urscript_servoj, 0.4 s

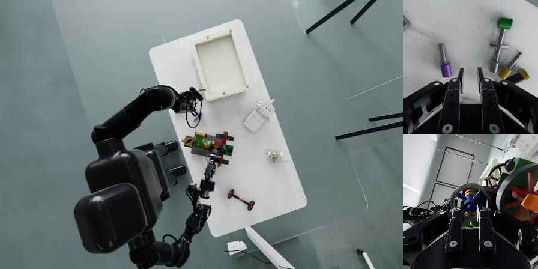R joints 16 -18 40 77 102 -12 -31, 367 -5 197, 52 86 1, 23 -13 -96, 24. L joints -97 18 74 -84 -11 -12 1, 336 296 68, 9 -3 -100, -42 91 -6, 24. Camera 334 84 1414, 1 4 -100, 95 -32 0
servoj([0.2753, -0.3111, 0.6916, 1.3364, 1.7838, -0.2061, -0.5429]) # right
rq_move(185) # right
servoj([-1.6861, 0.3065, 1.2870, -1.4740, -0.1858, -0.2060, 0.0165]) # left
rq_move(187) # left

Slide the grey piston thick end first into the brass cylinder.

rq_move(196) # right
servoj([-1.6670, 0.3440, 1.3575, -1.4652, -0.0470, -0.2747, -0.0409]) # left
rq_move(192) # left
